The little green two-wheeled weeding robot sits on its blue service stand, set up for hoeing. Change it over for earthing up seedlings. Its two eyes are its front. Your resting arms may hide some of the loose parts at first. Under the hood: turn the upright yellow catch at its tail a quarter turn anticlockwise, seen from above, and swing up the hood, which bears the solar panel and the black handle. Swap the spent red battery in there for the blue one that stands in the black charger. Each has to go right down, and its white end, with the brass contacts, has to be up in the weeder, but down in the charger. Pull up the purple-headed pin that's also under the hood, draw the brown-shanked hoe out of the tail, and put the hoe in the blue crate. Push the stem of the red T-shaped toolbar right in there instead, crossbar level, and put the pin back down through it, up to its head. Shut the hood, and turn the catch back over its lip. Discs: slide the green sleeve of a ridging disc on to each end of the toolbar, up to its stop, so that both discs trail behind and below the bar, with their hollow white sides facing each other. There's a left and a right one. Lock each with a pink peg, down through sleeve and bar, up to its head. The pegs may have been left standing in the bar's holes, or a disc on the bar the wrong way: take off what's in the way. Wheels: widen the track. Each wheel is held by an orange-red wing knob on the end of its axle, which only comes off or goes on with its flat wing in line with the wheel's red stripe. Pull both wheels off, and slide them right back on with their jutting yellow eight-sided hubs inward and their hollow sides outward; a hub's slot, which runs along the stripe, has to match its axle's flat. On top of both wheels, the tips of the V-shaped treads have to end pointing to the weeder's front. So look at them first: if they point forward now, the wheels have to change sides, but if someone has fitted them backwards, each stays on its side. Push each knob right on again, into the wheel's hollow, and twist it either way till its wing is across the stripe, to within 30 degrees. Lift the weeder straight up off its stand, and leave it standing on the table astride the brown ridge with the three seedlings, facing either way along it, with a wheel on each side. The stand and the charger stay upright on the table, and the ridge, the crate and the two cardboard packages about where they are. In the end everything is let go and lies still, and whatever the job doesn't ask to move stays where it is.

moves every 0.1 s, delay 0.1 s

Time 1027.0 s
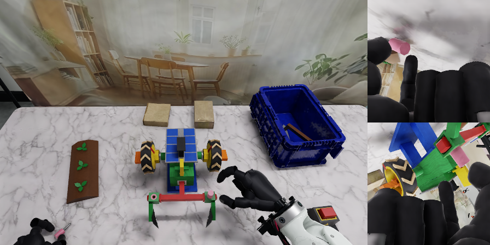C548 R527641317403524495507508401031e594610211 L410677300538566565413500550029e412605188

L501503502500500501484
L501501500500500501484
L500500500500500500493
hold
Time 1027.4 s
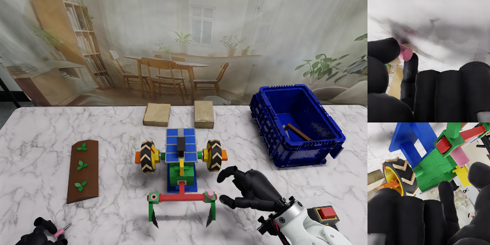C548 R527641317403524495507508401031e594610211 L411678301537566565413500550015e413606189

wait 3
L500500500500500500492
L500500500500500500492
hold
hold
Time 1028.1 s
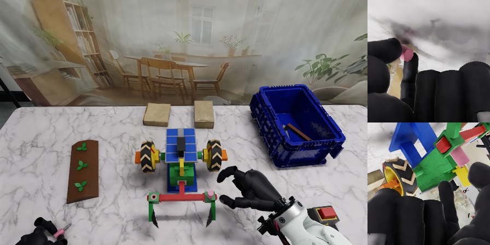C548 R527641317403524495507508401031e594610211 L411678301537566565413500550013e413605188

hold
L500492500
L500483500
L499477500
L499477500
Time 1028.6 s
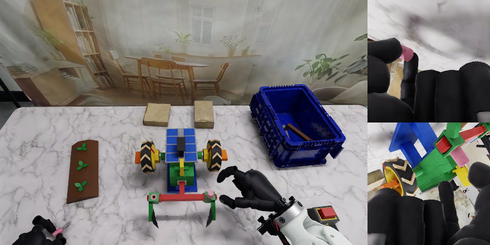C548 R527641317403524495507508401031e594610211 L411673301538566565413500550012e412604187

L500486500
L500495500
hold
hold
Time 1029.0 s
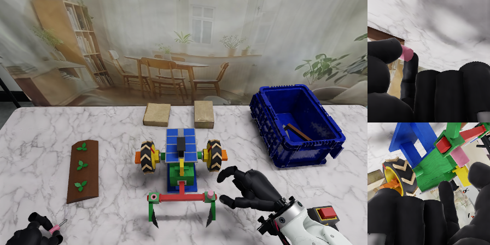C548 R527641317403524495507508401031e594611211 L411669301538566565413500550012e409601186

R500506499499502504500 L511490504498506502500
R500512499499503508500 L522481508496512504500
R500514499498503507500 L521481508497511504500
R501512501499501507500 L522482508496511504500
R501510502500499510500 L526480509495514504500
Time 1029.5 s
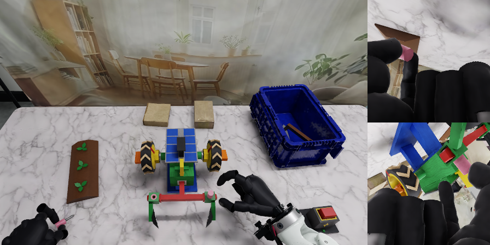C548 R527644317401513497504508400031e591613211 L418663304543572555422499562012e402597188

R501510502499499508500 L522481509497512503500
R500513503498500508500 L522482508497511504500
R499514503497500510500 L526480509496513506500
R499512502497500507500 L520482509498511504500
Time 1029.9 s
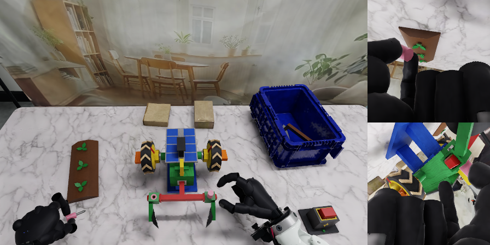C548 R527649317400500496504506400031e588615214 L428656307546578542434499575012e394593194

R500505502 L521483508499511505500
L525484507497514508500e485492520
Re506498503 L529480509498516509500
Re507497503 L527481508499515509500
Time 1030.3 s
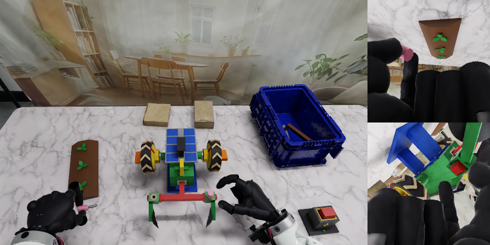C548 R527650318400497496504505400031e587616216 L437650310545584530449497586012e387589203

L527484507499515510500
L527485507499515511500
L526486506500515511500
L526486506500515511500e498503519
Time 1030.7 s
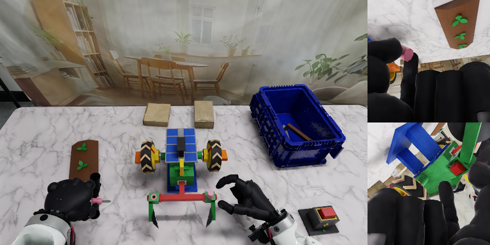C548 R527650318400498496504505400031e588616217 L447645312536591519469492595012e383587213

L526488505500515511500e501507517
L526487505500514511500
Re507497503 L525488505501514511500
Re507497503 L525488505501514511500
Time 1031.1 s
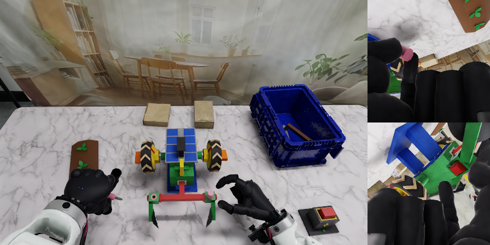C548 R527650318400497496504505400031e588616217 L457641314523597512491490599012e383589221

L525490504501514512500
L525489504502514512500
L525490504501513511500
L525490504501513511500
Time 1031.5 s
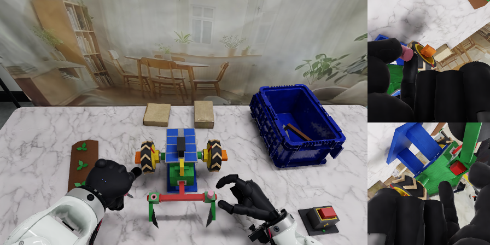C548 R527650318400498496504505400031e590615218 L465638315506599509512490599012e386593228

L524490504502512511500
L523490503502512512500
Re506497503 L523491502502511512500
Re507497503 L522491503502510512500
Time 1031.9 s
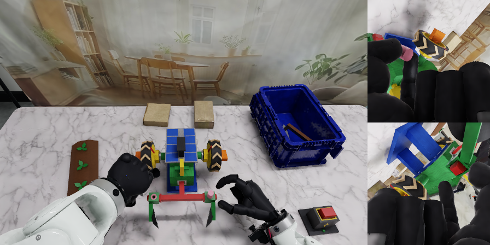C548 R527650318400497496504505400031e590615218 L474635316490599511530493595012e391599236

L521493502502508512500
L519494503502507512500
L513496501501504507500
L509497500503500507500
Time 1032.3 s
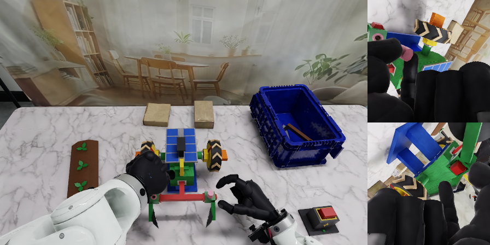C548 R527650318400498496504505400031e591614219 L480633316476596514540496592012e398605244

L508499499504498511500
L510502496505496512500
L508504496506494513500
L507508495503496508500
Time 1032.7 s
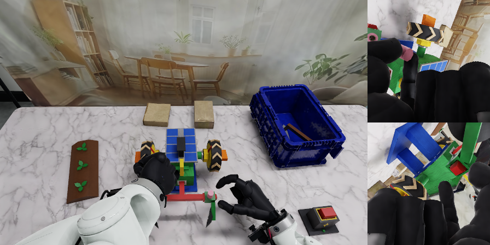C548 R527650318400497496504505400032e591614219 L481633316457588519533496594012e406609248

Re505497503 L506509497501498503500
Re506497503 L501508499501498502500
L501509499501499502500
L501507499e506506493
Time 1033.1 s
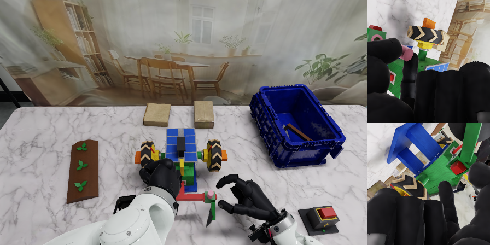C548 R527650318400498496504505400032e592614220 L482636316453586520531495595012e410612249

L501504499e505505493
L501502499
hold
hold
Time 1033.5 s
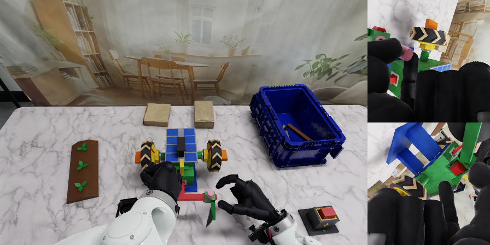C548 R527650318400497496504505400032e592614220 L482637315453586519531495595012e411613247

hold
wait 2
R493501500499500499500
R487501500498500498500
R485500499
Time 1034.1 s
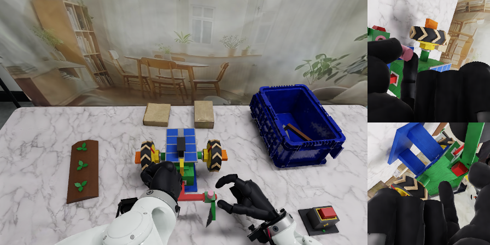C548 R525650318400499496504503400032e592614219 L483637315453586520531495595012e411613247

R488500498498500499500
R491501498
R491501498
R491502498
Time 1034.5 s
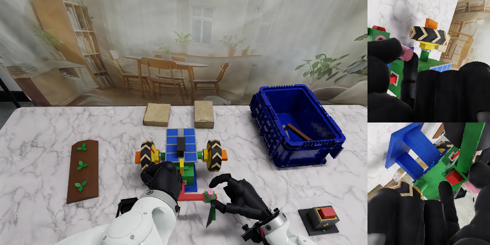C548 R521650318400500497503502400032e591614219 L483637315453586520531495595012e411613247

R491502499
R492502500
R495501500500500500481
R498501499500500500481
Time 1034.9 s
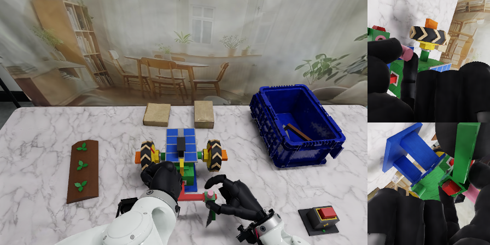C548 R519651318400500496504501400025e590615219 L483637315453586520531495595012e411613247

R500500500500500500493
R500500500
hold
hold
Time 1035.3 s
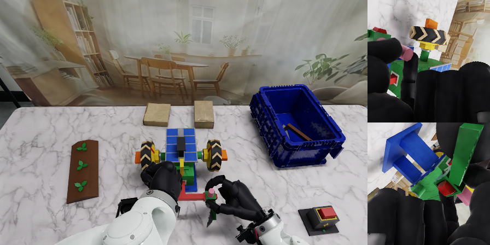C548 R519651318400500496504501400022e590615219 L483637315453586520531495595012e411613247

R500500500500500500489
R500500499500500500489
R499501499500500500489
R500501500
R500500500
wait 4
L501501501500500502500
L502502502
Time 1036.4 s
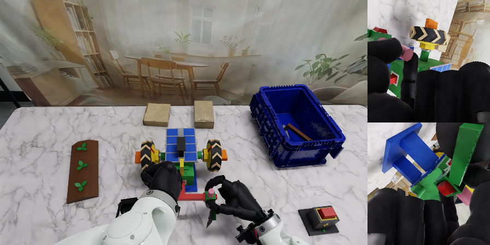C548 R519651318400500496504501400022e590615219 L483637315453586520531495595012e411613247

L502505501
L500508500
L500510500
L499511499
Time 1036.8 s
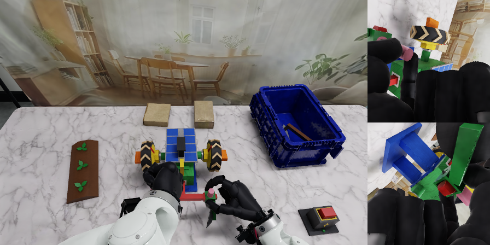C548 R518651318400500496504501400022e590615219 L483640316452585520531495595012e412613247

L499511499
L499510499
L499509499
L499507500
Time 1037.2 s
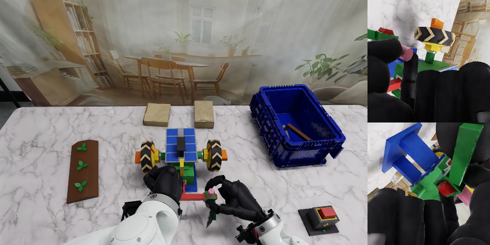C548 R518651318400500496504501400022e590615219 L483643316452585520531495595012e411613246

L499508500
L499508499
L499507499
L500504499
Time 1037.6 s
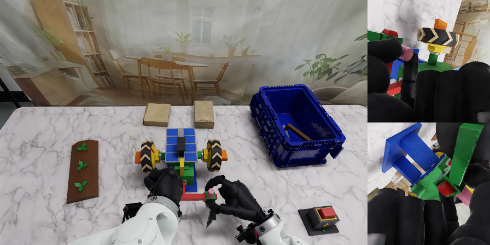C548 R518651318400500496504502400022e590615219 L483646316452585520531496595012e411614246

hold
hold
hold
R500501500500500500517 L500501499499501500525
R500501500500500500517 L500501499499501500525
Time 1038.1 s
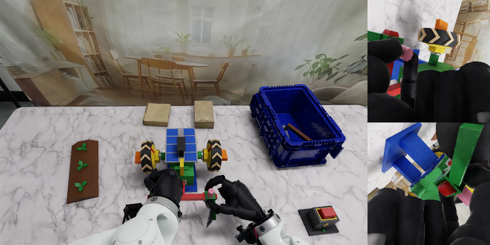C548 R518651318400500496504502400022e590615219 L483646316452586519531496595018e411614246

R500501500500500500511 L499500500500500500514
hold
hold
hold
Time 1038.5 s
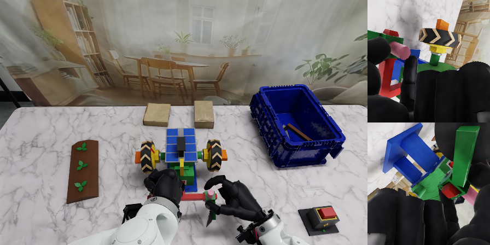C548 R519651318400500497503501400030e591614219 L483646316452586519531496595030e411613246

hold
R512496500
R524493501
R529495499
R525497497
R525499495 L507493497
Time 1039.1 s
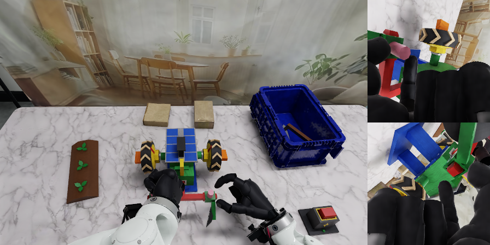C548 R528649318400500496504502400030e595612218 L483646316452586519531496595030e412614246

R526500494 L514485495
R531503491500499497500 L517482495502502498500
R535504489501499495500 L514483496504504496500
R531504492501499495500 L509488496504504497500
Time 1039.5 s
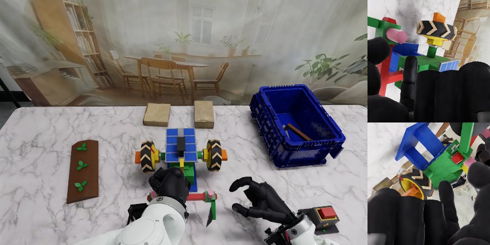C548 R540649314400503495505503400030e600608217 L488640314454586522533493594030e413614247

R515503495500499497500 L507486495506506494505
R504502499 L507484494508508491505
L505484495509510490506
Re505496503 L505486496508511491505
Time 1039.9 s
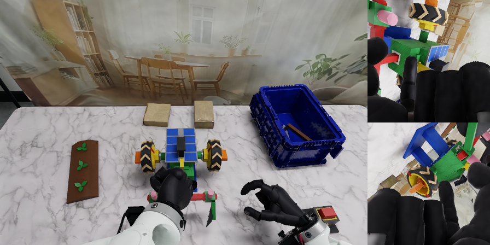C548 R544650313400505494506503400030e603605217 L491634313468587536542478588035e407611245

Re506496504 L503489499506512492505
L504490502505513492500
L502491506504514493500
L502491509503515494500
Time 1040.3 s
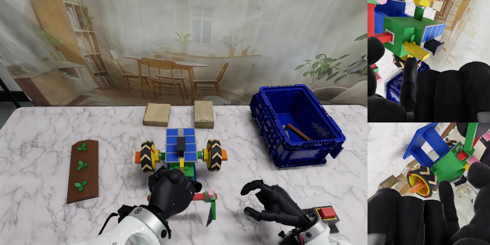C548 R544650313400506494506503400030e603605217 L494630312488588547555467577038e397604243

L502491513502515495500
L502492515501515495500
L501494517500516497500
L501495518499516498500
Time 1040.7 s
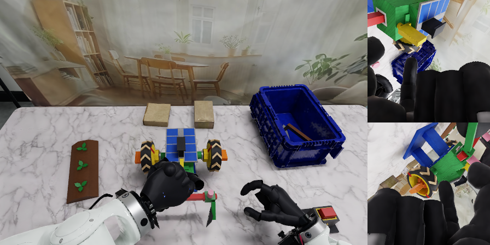C548 R544650313400505494506503400030e604605218 L497627316507588547569462562038e390596244

Re505496504 L501495520499514498500e497492509
Re506495504 L501495520498514499500e501496511
L501496520495513501500
L502494522495513502500
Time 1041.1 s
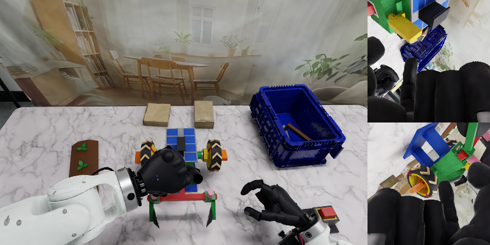C548 R544650313400506494506503400030e605604219 L498626322518591538580464547038e390593249

L503494522494512503500
L502495523493511505500
L502494523492510507500
L502494524491509508500
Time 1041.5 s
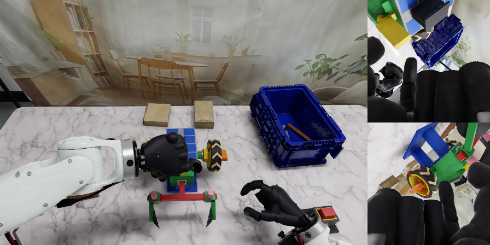C548 R544650313400505494506503400030e605604219 L499625328517596523590475536038e394591259

L503495522491508509500
L503496519492507508500
Re505496504 L502497515494505506500
Re505496504 L501498510497502504500
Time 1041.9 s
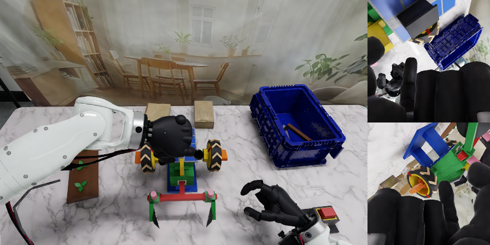C548 R544650314400505495505503400030e605603219 L500624335509599510595489528038e401588270

L501499508497502503500
L501500507495504504500e507484517
L501499509495504504500e508479520
L500499510496504505500
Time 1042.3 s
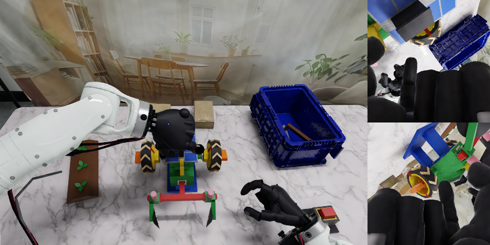C548 R544650313400506494506503400030e606603220 L501624338504600504597495525038e405585276

L501500509496504505500
L502499506498502503500
L501499503e501491505
Le498493502
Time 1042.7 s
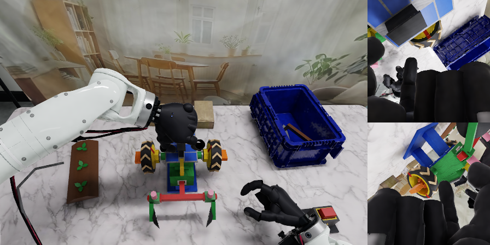C548 R544650313400505494506503400030e606603220 L501623339500600500598500521038e407581281

L498501501
hold
hold
L499509503
L499517505
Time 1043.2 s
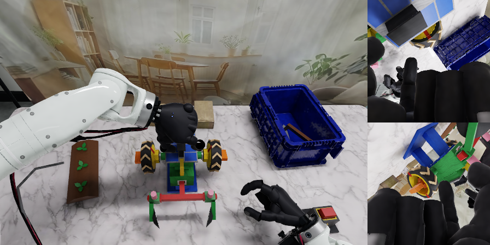C548 R544650313400505494506503400030e606603220 L500624340500600501598500521039e407580281

L499520504
L500519503e502494504
L500517503e501491505
L498516503
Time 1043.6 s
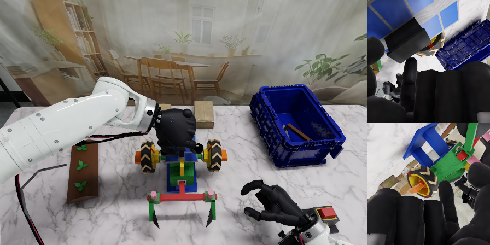C548 R544650313400505494506503400030e606603220 L500632342500600500598500522039e408580282

L499509502500500501472
L500503500500500500472
L501501500500500500491
hold
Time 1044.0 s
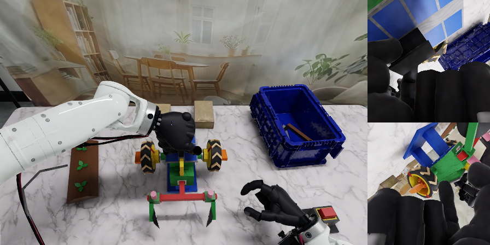C548 R544650313400505494506503400030e606603220 L500634343500600500598500522013e409579282

hold
hold
hold
L500500500500500500487
L500500500500500500487
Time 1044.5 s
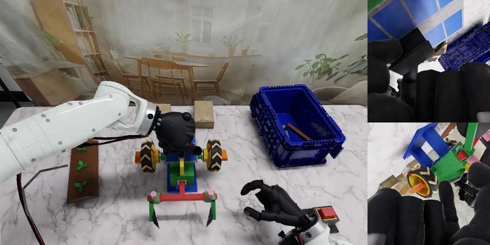C548 R544650313400505494506503400030e606603220 L500634343500600500598500522013e409579282

L500500500500500500491
L500500500500500500491
L500500500500500500492
L500497500
L500493500
L500488500
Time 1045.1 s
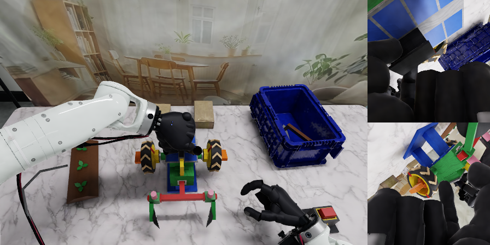C548 R544650313400505494506503400030e606603220 L500634343499600500598501522013e409578283

L500483500e495484504
L501473501e494479505
L501467502
L502466502
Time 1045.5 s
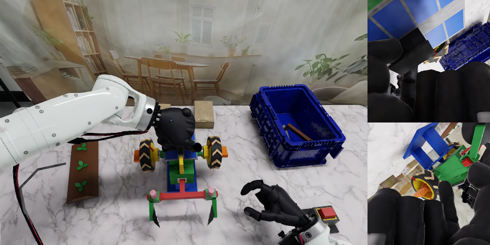C548 R544650313400505494506503400030e606603220 L499627342498600499598502522013e407574284

L502466502
L503475502
L502485502e498490502
L502492501e499492501
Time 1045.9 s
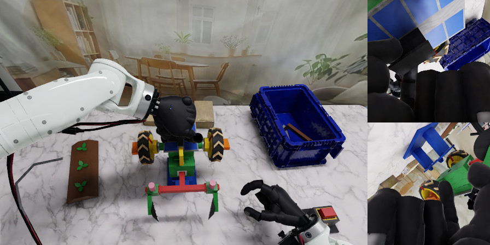C548 R544650313400505494506503400030e606603220 L500620342498600499598502522013e406571284

L502493501
L502493501
L502493500
L502494500
